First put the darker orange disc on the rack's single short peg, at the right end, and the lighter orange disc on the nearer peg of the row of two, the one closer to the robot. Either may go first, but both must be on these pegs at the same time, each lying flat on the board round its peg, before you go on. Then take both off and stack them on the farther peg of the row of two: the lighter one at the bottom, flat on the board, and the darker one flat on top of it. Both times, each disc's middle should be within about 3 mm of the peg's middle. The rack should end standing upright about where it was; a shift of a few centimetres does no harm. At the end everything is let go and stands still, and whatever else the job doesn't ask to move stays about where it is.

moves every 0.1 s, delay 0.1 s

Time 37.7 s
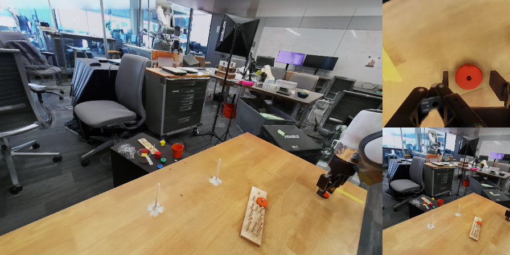C526 R642613368500600499406500467058e657452310

R499501501500500500460
R499500500500500500460
R500499500500500500460
R500499500500500500463
R500499499500500500464
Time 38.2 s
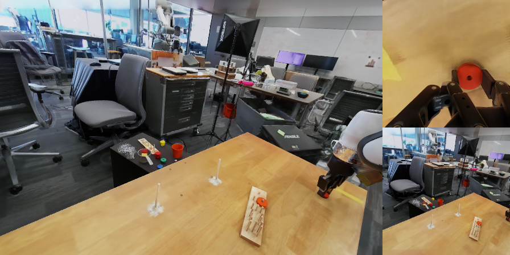C526 R642613368501600499406501466036e656453310

R500499499500500500464
R500499499500500500464
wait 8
R500496499
R500492499
R494483498
R489473498
R475465494
R462460490
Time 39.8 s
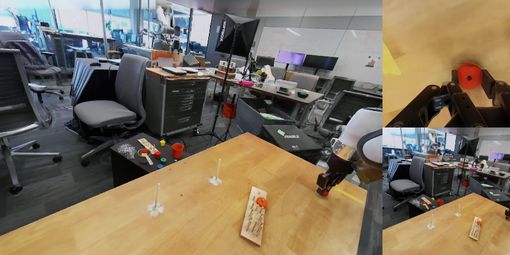C526 R641612370501600500406501465036e656452310

R454463485498502500490
R451468483497503500490
R453473482496503499490
R470482484496503499490
R470486486497503499490
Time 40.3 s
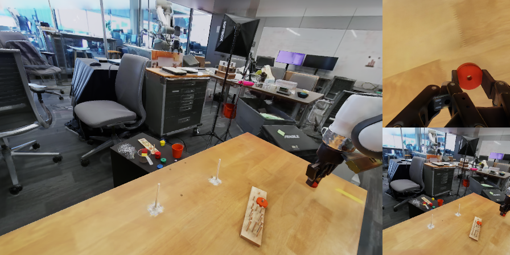C526 R623601368500600502407501464036e648445304

R468488486497503499490
R462488486497504499490
R470489488497503499490
R467490489497503499490
R465491491497503499490
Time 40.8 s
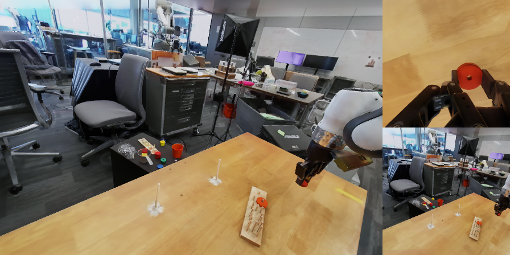C526 R610598365500600502407501464036e641443302

R459493492497504499490
R468494494497503499490
R465496494497503499490
R463499494497503499490
R457502494497504499490
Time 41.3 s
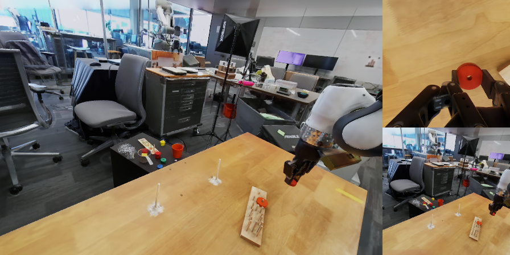C526 R597596363500600502407500464036e635443299

R466503495497504499490
R463508495497503499490
R465511496497503499490
R466512498497503499490
R468514498497503499490
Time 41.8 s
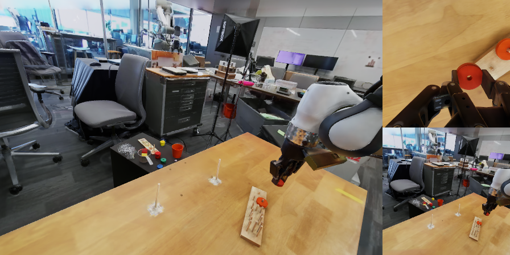C526 R584597360499600502407500464036e629445298

R472514498497503499490
R477514499497504498490
R482512500497504498490
R488510501497503498490
R491510501497503498490
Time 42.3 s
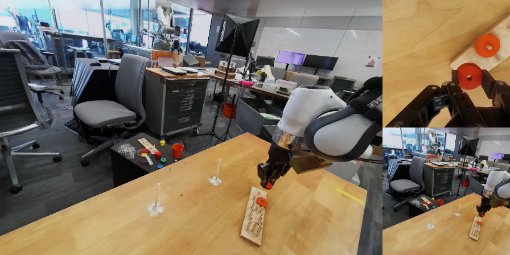C526 R575600359499600502407500464036e624449298

R494510501497503499490
R494511501497503499490
R493512500497503499490
R493510500497503499490
R494510499497503499490
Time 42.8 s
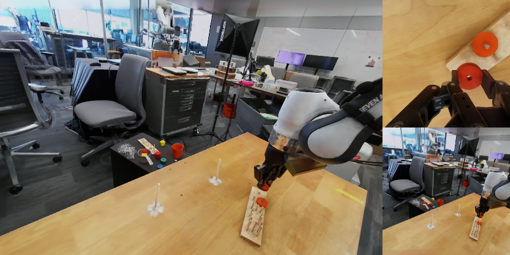C526 R573602360500600501407500464036e623451299

R495509499498503499490
R496507499498503499490
R497505500498503499490
R497504501498503499490
R498503501498504499490
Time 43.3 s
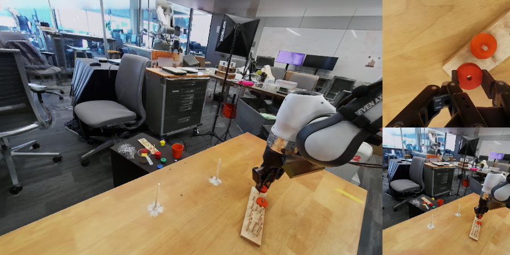C526 R572604359500600501407500464036e622453299

R498503500498503499490
R499502499
R499502499
hold
hold
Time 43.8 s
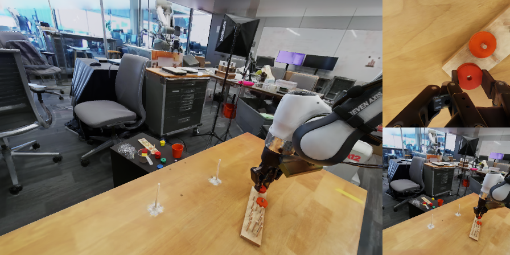C526 R572605360501600500406500466036e621454300

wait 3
R500501499
R500502500
R500504500
R500506500
R500506500
R500506501
R500505501
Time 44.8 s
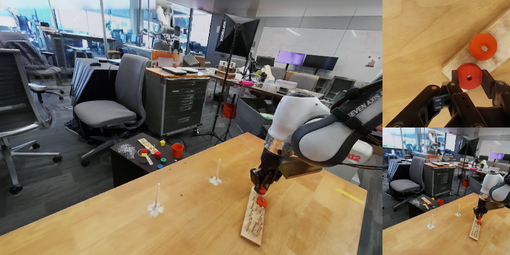C526 R572606359501600499406500466036e621455300

R499504502
R499504502
R499503502
R499503502
R499502502
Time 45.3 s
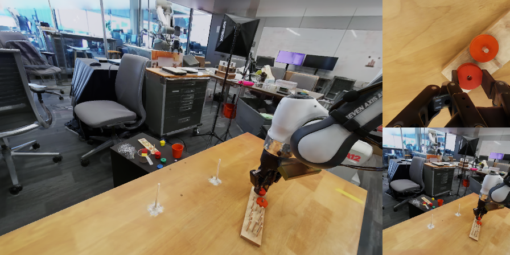C526 R572608359501600499406500467036e621456301

R499502502
R499501502
R500501502
R500501502
R500501502
R500501502
R500501502
R500501502
hold
R500501501
R500501501
R500501501
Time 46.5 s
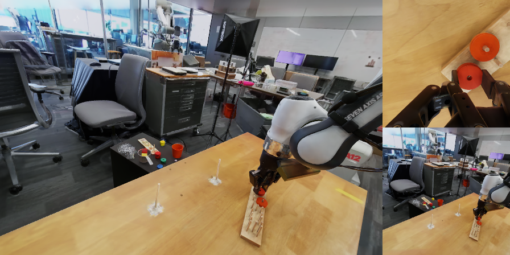C526 R571608359500600499406500467036e621457301

R500502501
R500502501
R500503501
R499503501
R500503500
R500504500
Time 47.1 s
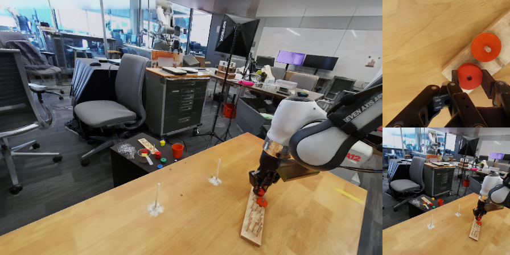C526 R571609360500600499406500467036e621457301

R500504499
R501504499
R500503499
hold
hold
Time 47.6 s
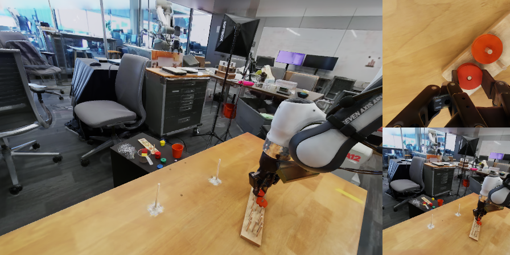C526 R572610359500600499406500467036e620458301

hold
R501500499500500499514
R501499499500500499510
R501498498500500499510
R502496497500500499505
R502492497
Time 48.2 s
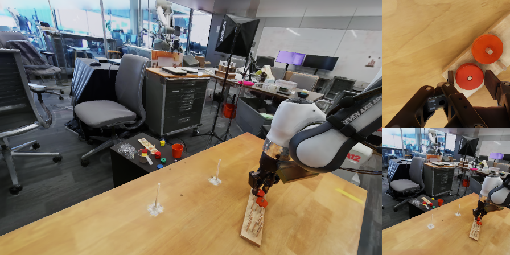C526 R572610359500600499406500467046e620458301

R502488497
R502481497
R503474497
R502470492
R503468485
R503473475
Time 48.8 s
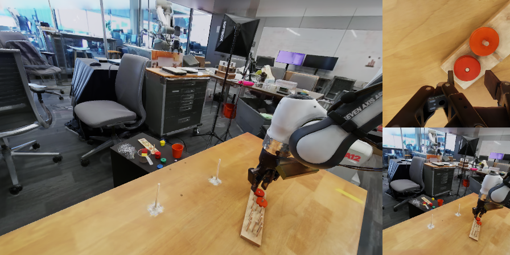C526 R571608361500600501406500467046e621457301

R504479469
R504483467
R505486470
R505487477
R506489482
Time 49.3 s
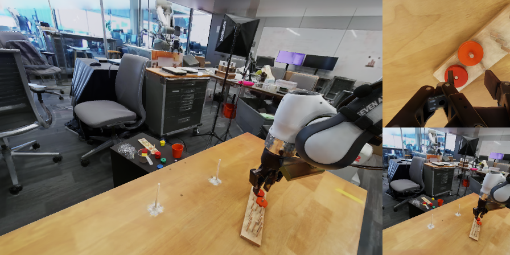C526 R569604354500600500406500466046e620452298

R506492484
R505494484
R505495484
R505495486
R505495489
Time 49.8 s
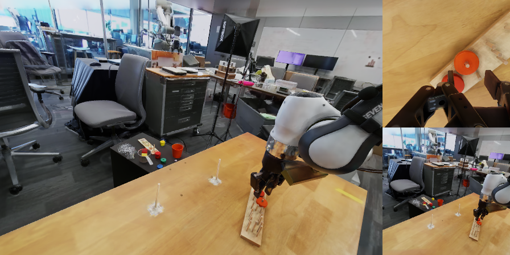C526 R569604351501600499406500466046e619451297

R505494491
R505493492
R505493493
R505492493
R504492494
R503492495
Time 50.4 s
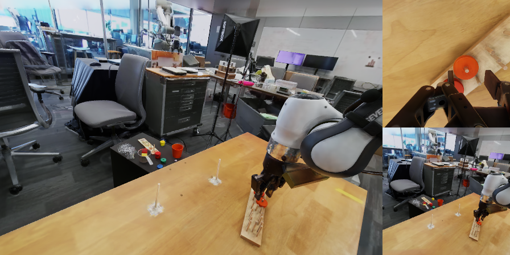C526 R570605350501600499406500466046e619451296

R502494497
R502496498
hold
hold
R500502501
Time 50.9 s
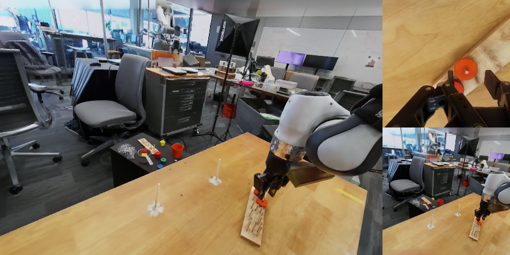C526 R570602348501600499406501467046e620448295

R499502501
R499502501
R499502501
R499502501
R499502501
R499502501
R499502501
R499502501
R499502501
R499502501
R499502501
R499502501
R498502501
R498501502
R498501502
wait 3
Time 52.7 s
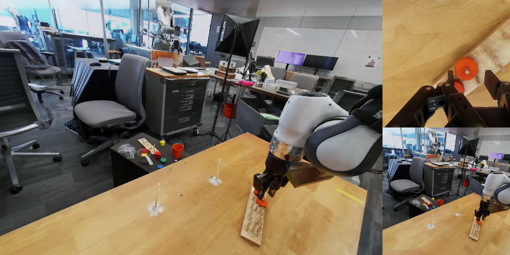C526 R570603349501600499406501467046e619449295

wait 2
R499502500
R498505501500499500500
R498509502
R497513502
R498514502
R498514502
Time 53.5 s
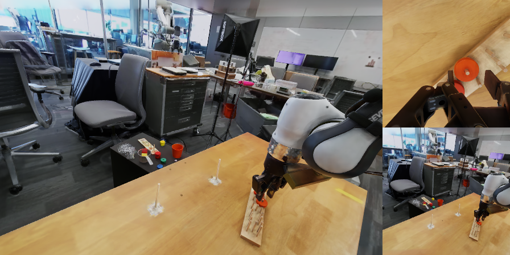C526 R570605349501600499406501467046e619450296

R498511502
R498509502
R498508502
R499507501
R500506501
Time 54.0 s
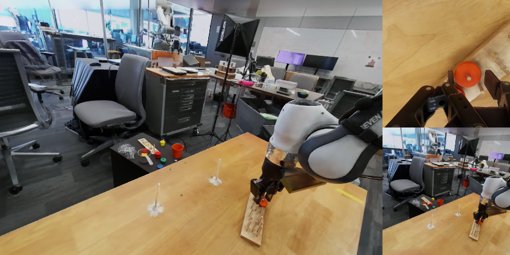C526 R570609349501600498406501467046e618454297

R500504501
R500502501
hold
hold
hold
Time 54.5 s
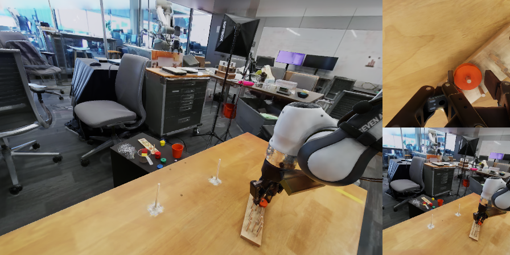C526 R570610349501600498406500467046e618455298

hold
hold
hold
R502500500500499500460
R502500500500499500460
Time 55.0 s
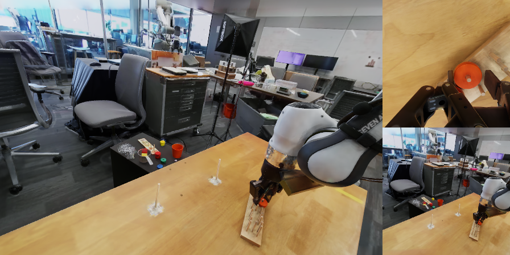C526 R569610349501600499406501466045e617455297

R501499499500500500460
R501499499500500500464
R501499499500500500464
R501499499500500500464
hold
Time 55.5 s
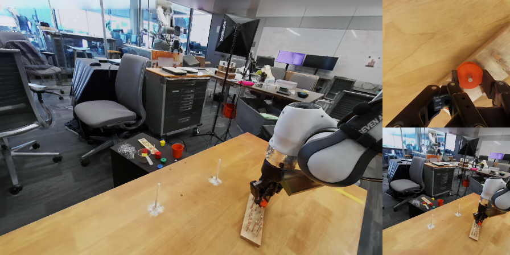C526 R570610349501600500406501466036e617455297

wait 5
R501498498
R502497498
R502497498
R502497498
R502497498
R502497498
R501497499
R501497500
R500497500
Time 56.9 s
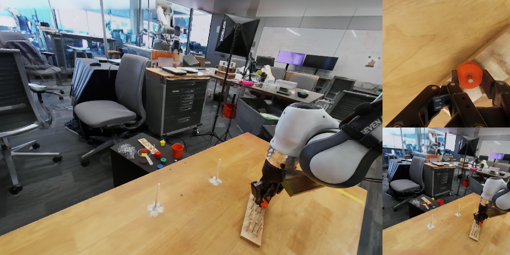C526 R570610349501600500406501466036e617454297

R500498501
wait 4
R499500499
R500499499
R500498499
R500497499
R500495498
R500493498
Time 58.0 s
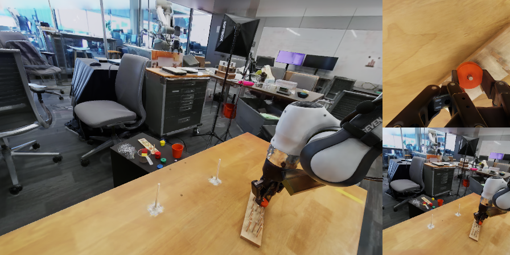C526 R570609349501600500406501466036e618454297

R500490498
R500488498
R500486498
R501485497
R501484497498492499490
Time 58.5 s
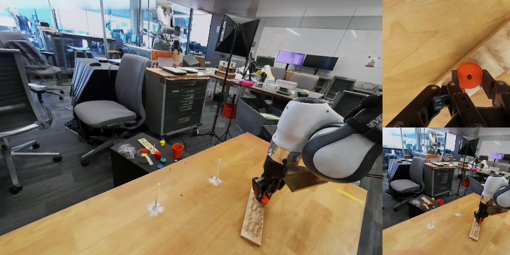C526 R570606350500600501406501466036e618452296

R501484497498483499490
R501487497498476500490
R501491498498472500490
R501493498498471500490
R500495498499470499490
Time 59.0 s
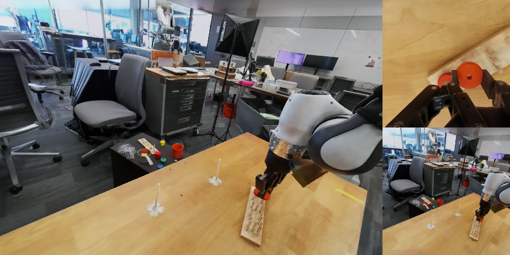C526 R570602350500600501414501449036e621448296

R496495499499469499490
R494495500499469499490
R491496502498469499490
R489497505499470499490
R487500508499470500490
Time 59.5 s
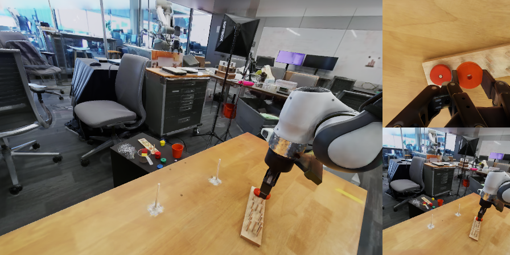C526 R569600349501600501441501419036e625448298

R486503509499471500490
R488505508499478500490
R488509508499478500490
R488512508499476500490
R488514507498472500490
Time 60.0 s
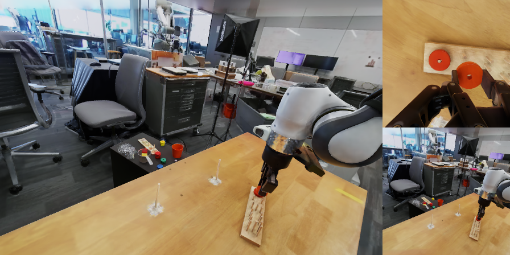C526 R566598350501600501468502405036e627448299

R489515508498471500490
R490515508498470500490
R491515507499470500490
R492513506499470500490
R492512505499470500490
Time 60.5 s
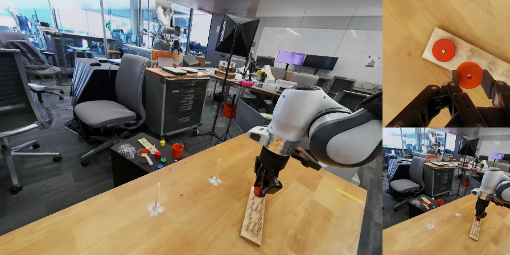C526 R565600351502600502503502400035e628451302

R492510505498478501490
R492509505498487501490
R493508505499493501490
R493508505499496500490
R492508504
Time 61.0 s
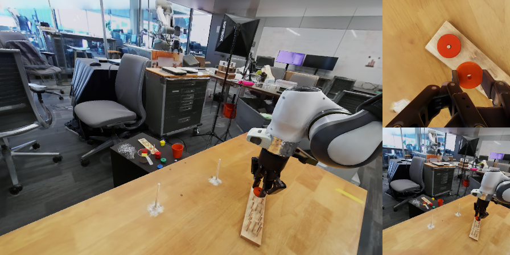C526 R565600351501600502524501403035e630452303

R492508504
R493508504
R495507503
R497505502
R499502501
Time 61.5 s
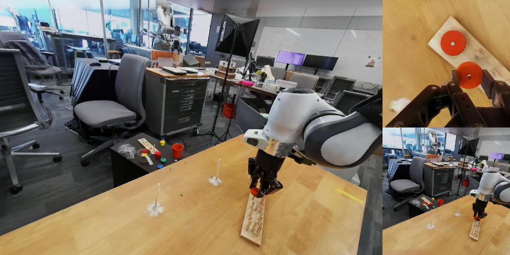C526 R563603352501600501526501403035e629455304

hold
R501497499
R501497498
R501497498
R501497498
R502497498
R502497498
R502497498
R502497498
R502497498
R502498498
R502498498
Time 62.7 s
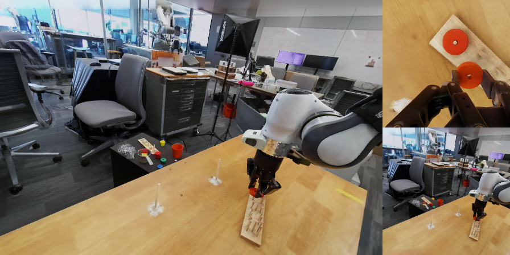C526 R563603353501600501526500403035e629456305

R502499498
hold
hold
hold
hold
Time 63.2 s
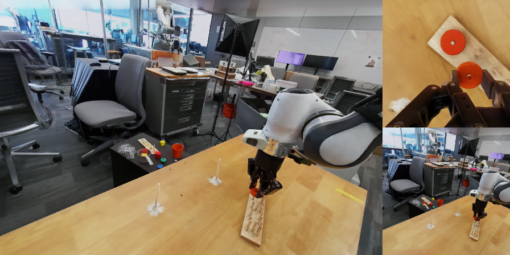C526 R563602352501600500526500403035e629455304

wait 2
R500503501
R500505502
R499506501
R499508501
R498509501
R497510501
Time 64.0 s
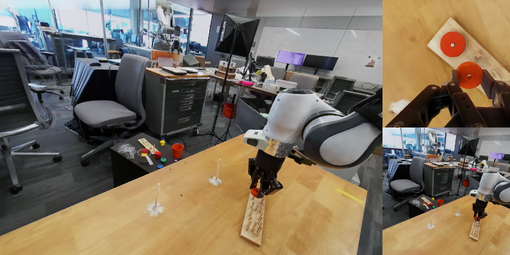C526 R564603352502600500526500403035e629455304

R496510501
R496511501
R495511501
R495511501
R495510502
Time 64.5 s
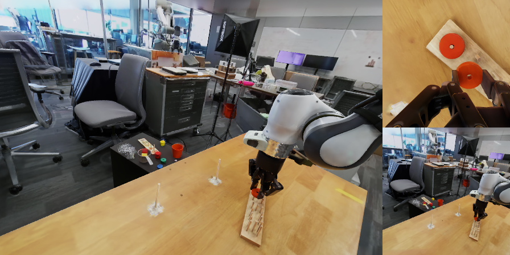C526 R564603352502600500526500403035e629455304

R495510502
R495509502
R494509502
R494509503
R494507504
R495505505
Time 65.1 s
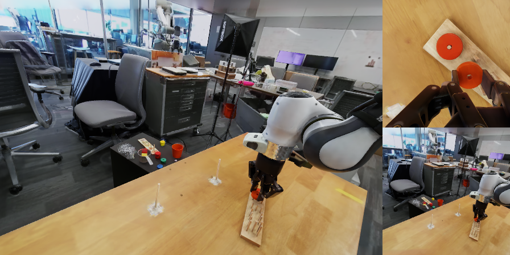C526 R564605351502600500526499403035e629456305

R496502504
R498502503
R499502502
hold
R500500501
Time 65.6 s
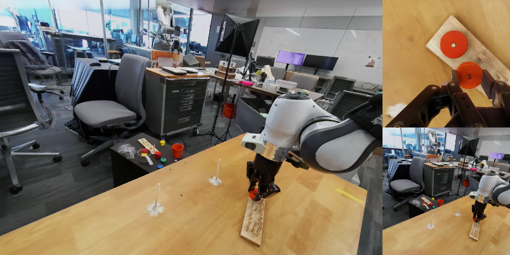C526 R563606352501600500526500403036e628458305

R500499501
R500499501
R500500501
R500501501
R500502501
R500503501
R500504500
R500506500
R500507499
R501508499
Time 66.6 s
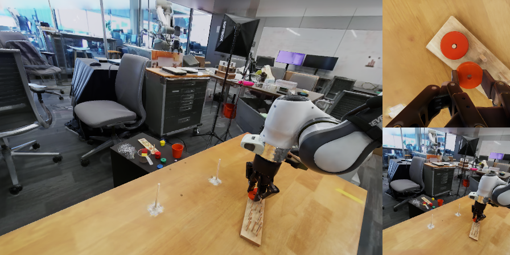C526 R563607352501600501526500403036e628459306

R501508499
R501507500
R501506500
R500506500
R500504500
